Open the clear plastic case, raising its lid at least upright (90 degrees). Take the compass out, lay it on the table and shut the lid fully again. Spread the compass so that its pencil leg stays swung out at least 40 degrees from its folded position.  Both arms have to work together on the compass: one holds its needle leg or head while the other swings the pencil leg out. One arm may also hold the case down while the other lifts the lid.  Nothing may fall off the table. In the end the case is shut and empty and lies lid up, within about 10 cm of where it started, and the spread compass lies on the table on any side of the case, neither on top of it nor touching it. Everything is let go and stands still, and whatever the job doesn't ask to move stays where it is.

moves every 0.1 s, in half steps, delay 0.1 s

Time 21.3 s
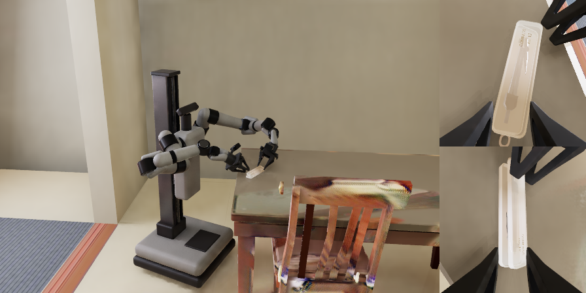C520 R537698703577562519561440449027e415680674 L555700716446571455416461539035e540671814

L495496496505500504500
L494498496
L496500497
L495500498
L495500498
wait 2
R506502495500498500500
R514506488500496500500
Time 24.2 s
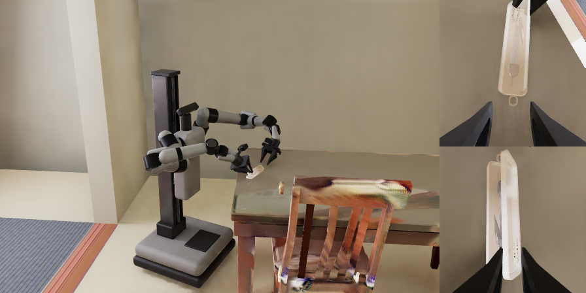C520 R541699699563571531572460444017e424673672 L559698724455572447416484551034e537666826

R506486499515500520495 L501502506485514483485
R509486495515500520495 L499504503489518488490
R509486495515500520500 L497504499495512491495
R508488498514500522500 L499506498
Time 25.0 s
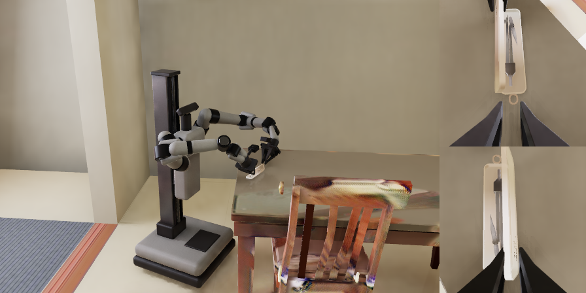C520 R544699696539578549579499439013e436661672 L559698724457570444421500561016e537669831

R507488501515500520500 L496506493
R507488501515500520500 L496508493
R506486499514500522500 L497508495
R505488502514498522500 L498506496
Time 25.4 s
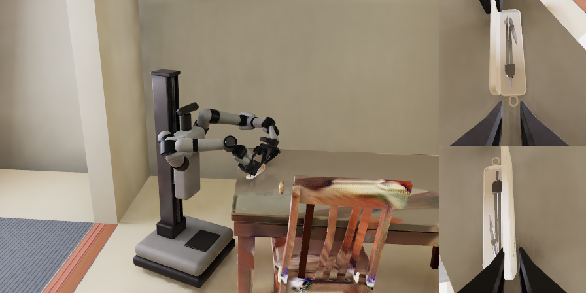C520 R545700695527576559578519440013e443657674 L559698724457571444421500561016e537669831

R506486504508498512500 L498506496
R505486504 L498504496
R502486504 L498504496
R501488502 L498504496
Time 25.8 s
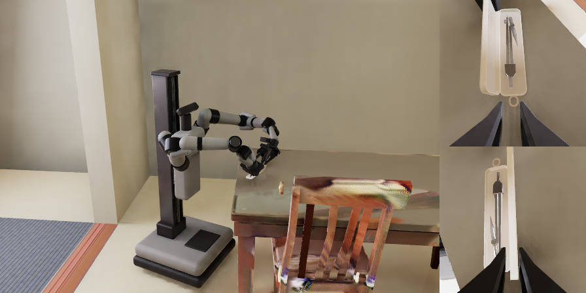C520 R545700695521575563576528442013e448655675 L559698724457571444421500561016e537669830

R501488502 L499504498
R501488502
R501490502
R500494500
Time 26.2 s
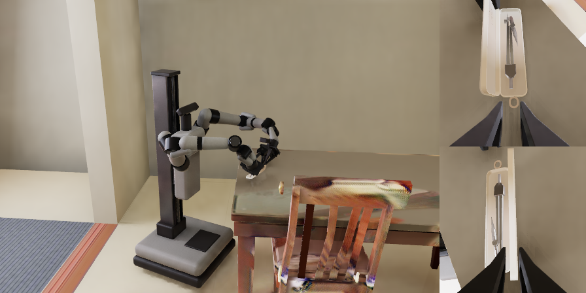C520 R545698696521575563576528442013e448655675 L558699723457571444421500561016e537670830

hold
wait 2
L493502490
L486504482498496501500
L479504477
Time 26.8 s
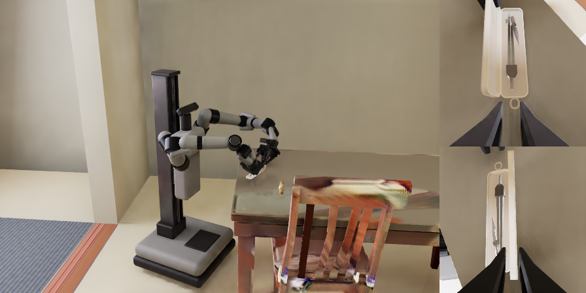C520 R545698696521575563576528442013e448654675 L558699722458571444420501560016e537670830

L481504481499496503500
L486502487
L488502490
L490506489
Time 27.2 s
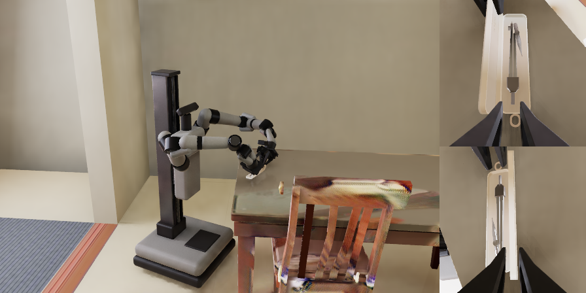C520 R545698696521575563576528442013e448654675 L556700719460571442419501558016e537671828

L491506491
L493508495
L495508496
L496512497
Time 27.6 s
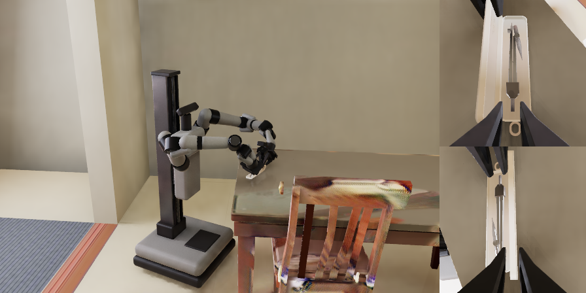C520 R545698696521575563576528442013e448654675 L555702718459571442419501558016e538671828

L496512497
L497506499
L497502499
hold
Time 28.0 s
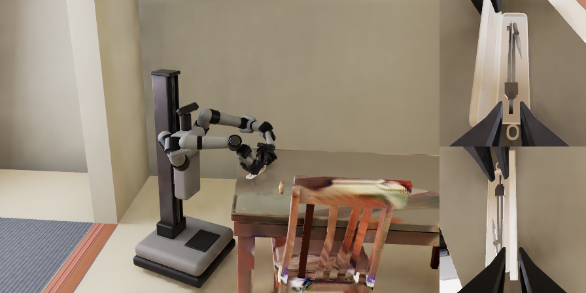C520 R545698696521575563576528442013e448654675 L554704717459571442418500558016e538672828

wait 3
L497500499500500500484
L497500499500500500484
hold
hold
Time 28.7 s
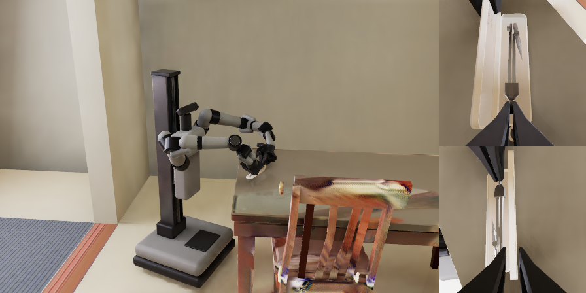C520 R545698696521575563576528442013e448654675 L554704717459571442419500558003e538672828

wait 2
L500492500
L500486500
R500500500500500500493 L501482502
R500500500500500500493 L503478501
L500478500
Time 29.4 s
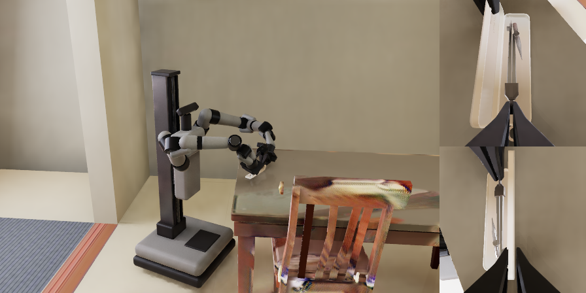C520 R545698696521575563576528442007e448654675 L554703717459571442418500558003e538672828

L500478500
L500476500
L502476499
L502480499
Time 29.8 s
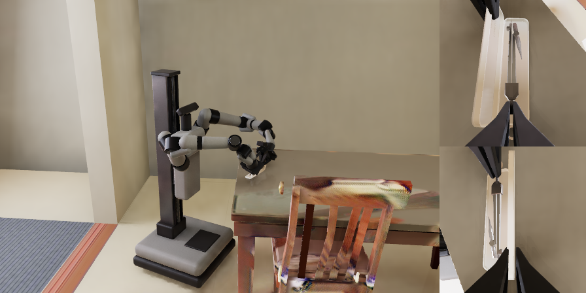C520 R545698696521575563576528442007e448654675 L554701717459571443418500558003e538671827

L500486500
L500488500
L500488500
L502490499
L503490501
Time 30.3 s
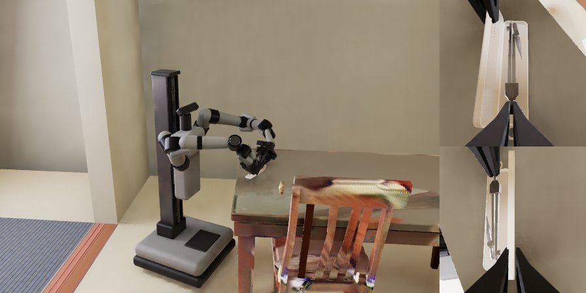C520 R545698696521575563576528442007e448654675 L554700717459571443419500558003e538670827

L500492500
L500496500
hold
hold
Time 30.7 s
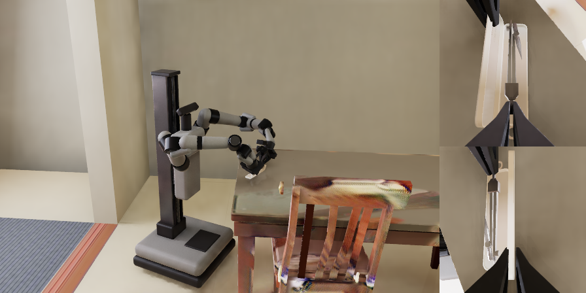C520 R545698696521575563576528442007e448654675 L554699717459571442419500558003e537670828

hold
L512496528
L524494555
R498500501494500492500 L542498568
R497500504488500486500 L544508567
R497500504487500484500 L535510554
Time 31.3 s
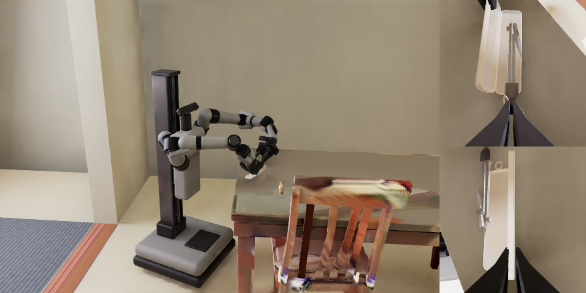C520 R545698696523575562577525441007e446655675 L558697726459571443419501559003e536668833

R498498501488500486500 L540510556
R497498499489502483500 L544508558
R498498501489500483500 L546508559
R496500502486500482500 L546514559503492501498
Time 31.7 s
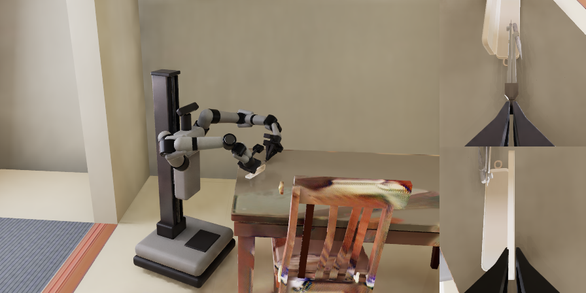C520 R544698696531577555578512439007e441657674 L566697737459571443419501559003e533667839

R498500501485500481500 L545516560502490499498
R497500504490500485500 L535514550500490500498
R498500501489500483500 L526518538501484502498
R497502504485500479500 L525522530500480500498
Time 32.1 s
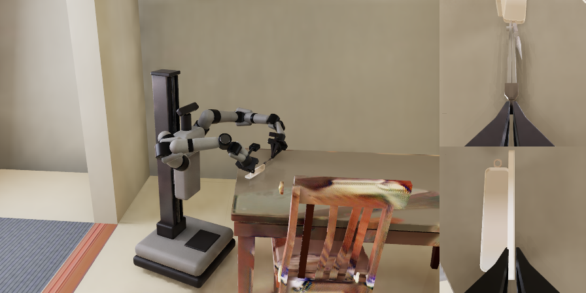C520 R544697697540578548579498438007e436660673 L574699747462571440416500554003e531666844

R496502505484500477500 L518526522502484499498
R496506502484500477500 L506530512503492501498
R496506502484500477500 L501526502
R495510503486498478500 L498528501
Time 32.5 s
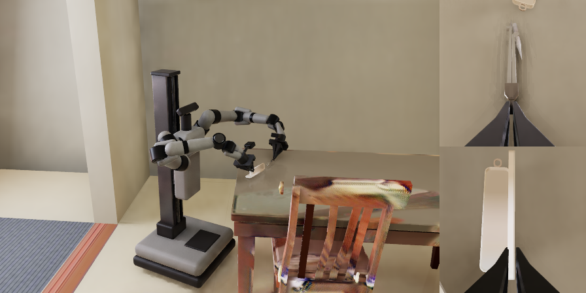C520 R543696697552576538577477440007e430665672 L577701750467571437412500547003e529666846

R495516503486500478500 L501522502
R494518501486500478500 L501516502
R493518504487500480500 L501510502
R493516504487500480500 L501510502
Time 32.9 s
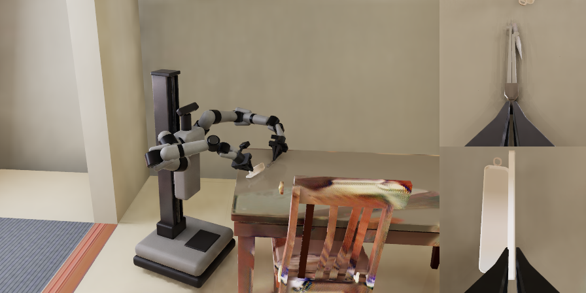C520 R542696698564571529572458445007e424670672 L576703750467571437411499546003e529667846

R496514505484500477512 L501510502
R496512502483500475512 L501510502
R489520506493500486514 L499508503
R483528511501500497508
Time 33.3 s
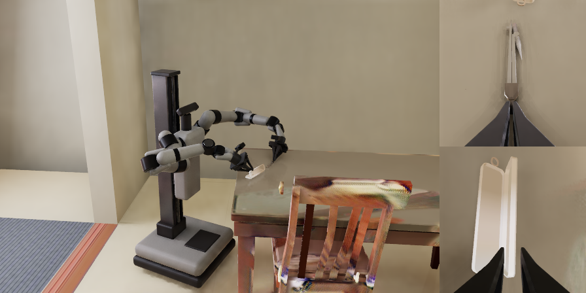C520 R542696698575563521564440451018e419676673 L576704750467571437411500546003e529667846

R484522513502500499505
R482518514
R481516512
R483516511
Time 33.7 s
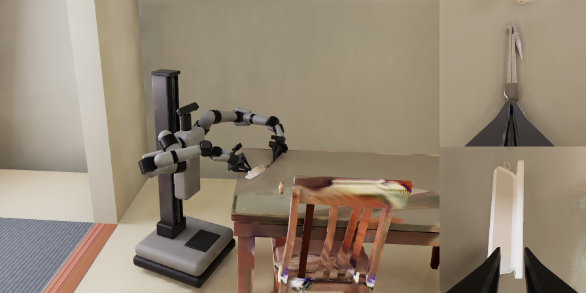C520 R539697701576561521563439452023e417679673 L576704750467571437411500546003e529667847

R502500517515500512500
R519486524527498522500
R534480530527496522500
R535484538526494520500
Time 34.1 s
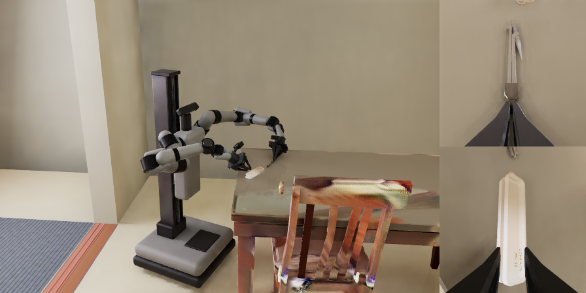C520 R540696704570565529568451445023e421675673 L576704750467571437411500546003e529667847

R536502544529494521500e563460499
R539502545531494520500e564464501
R538512548533494521496
R536526547533494525500
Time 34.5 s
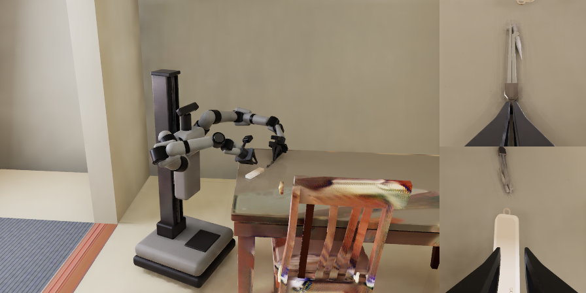C520 R548692712561566544574472440023e433664673 L576704750467571437411500546003e529667847

R537520550532494522495
R539522550528494519500
R536530551521492514500
R531532547512492510500
